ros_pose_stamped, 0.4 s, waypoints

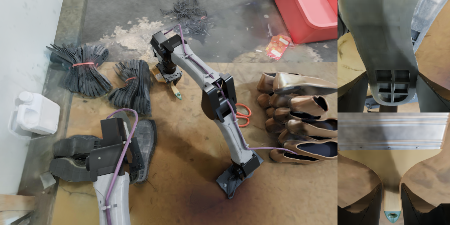R 473 -260 36, 10 1 -100, -19 -98 -3, 23. L 277 94 157, 15 0 -99, -37 -93 -5, 55. Camera 167 13 821, 25 -21 -95, -64 -77 0
right_pose: {position: {x: 0.4734, y: -0.2597, z: 0.0362}, orientation: {x: -0.994, y: 0.097, z: -0.048, w: 0.011}}
right_gripper: {position: 0.0228}
left_pose: {position: {x: 0.2771, y: 0.0944, z: 0.1571}, orientation: {x: -0.979, y: 0.192, z: -0.072, w: 0.012}}
left_gripper: {position: 0.0549}

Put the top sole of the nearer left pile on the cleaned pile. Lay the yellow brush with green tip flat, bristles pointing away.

right_pose: {position: {x: 0.4797, y: -0.2598, z: 0.0165}, orientation: {x: -0.982, y: 0.175, z: -0.064, w: -0.011}}
right_gripper: {position: 0.0000}
left_pose: {position: {x: 0.2649, y: 0.0651, z: 0.1150}, orientation: {x: -0.952, y: 0.307, z: 0.005, w: 0.024}}
left_gripper: {position: 0.0139}
